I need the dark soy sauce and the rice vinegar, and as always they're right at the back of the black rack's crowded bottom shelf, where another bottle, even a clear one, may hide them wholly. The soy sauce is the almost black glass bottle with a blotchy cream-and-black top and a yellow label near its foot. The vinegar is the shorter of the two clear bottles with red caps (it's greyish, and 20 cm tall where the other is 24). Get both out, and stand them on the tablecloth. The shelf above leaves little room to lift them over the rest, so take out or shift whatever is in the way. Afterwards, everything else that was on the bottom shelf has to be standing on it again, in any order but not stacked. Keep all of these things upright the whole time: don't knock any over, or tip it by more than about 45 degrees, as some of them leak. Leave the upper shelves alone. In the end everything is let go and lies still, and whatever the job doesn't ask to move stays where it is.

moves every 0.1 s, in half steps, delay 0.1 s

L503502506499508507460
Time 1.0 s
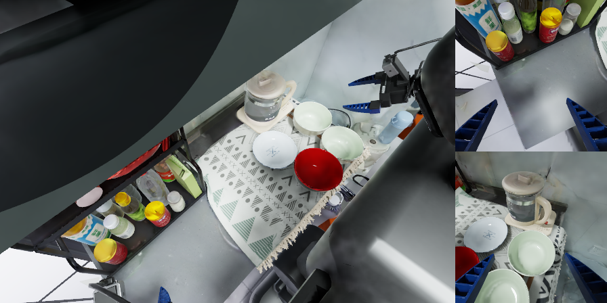C560 R601641385425556535541498591102e674601298 L453651243482584551594500533102e518608171

L504506513499518513460
L512514528496536527465e513480487
L515520539494552541484e520480486
L525528546489564551494
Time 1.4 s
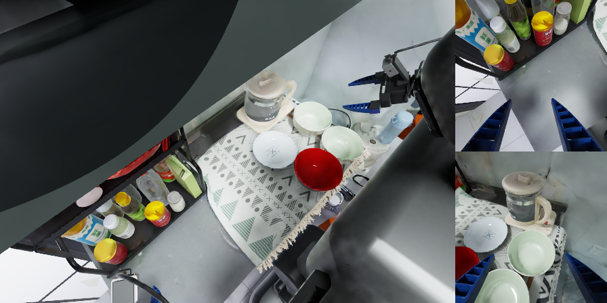C560 R601641385425556535541498591102e674601298 L453652247479582554598517513056e520608171

L525530555488570558500
L529528559487570562500
L528528560484570565500
L529528562481568565500
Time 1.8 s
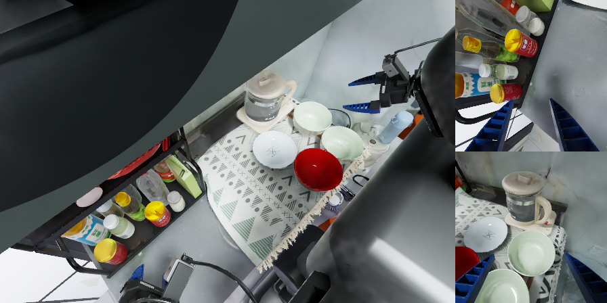C560 R601641385425556535541498591102e674601298 L456657259471576558573557462053e524609171

L529526562481566565500
L532526562478564568500
L532528562477560570500
L535524567474560570500
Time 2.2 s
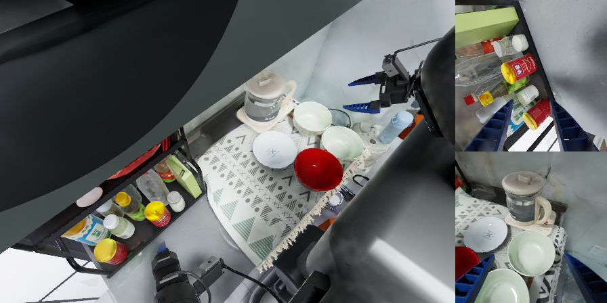C560 R601641385425556535541498591102e674601298 L461662271462569562510570429053e526612173

L535524567473558571500
L534522569471556573500
L534528566469552573500
L532524562471544564500e536552543
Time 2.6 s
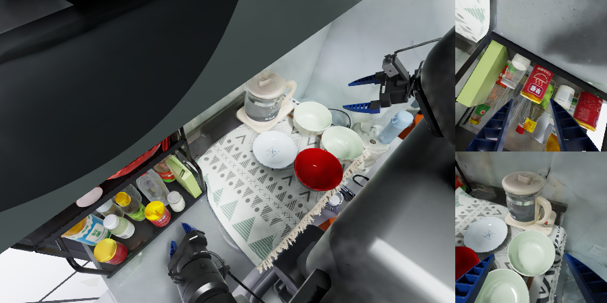C560 R601641385425556535541498591102e674601298 L467666284453559565446539426053e528619178

L529522553473538557500e579560560
L520514536482524538500
L512508522489514523500
L506504511496506510500
